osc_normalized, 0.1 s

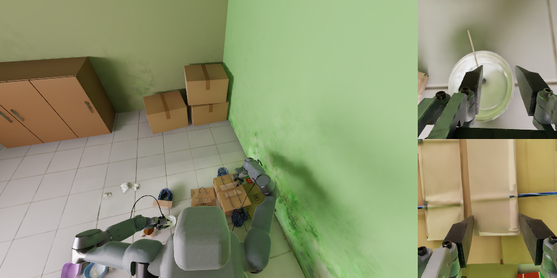R 575 -303 201, -8 22 -97, 97 23 -2, 47. L 292 268 113, 18 -54 -82, -98 -16 -12, 34. Camera -73 -1 1545, 66 -4 -75, -4 -100 3

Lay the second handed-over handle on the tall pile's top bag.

[0.003, -0.015, -0.030, -0.003, 0.002, 0.002, 0.28, -0.028, 0.018, -0.020, 0.000, 0.000, 0.000, 0.33]
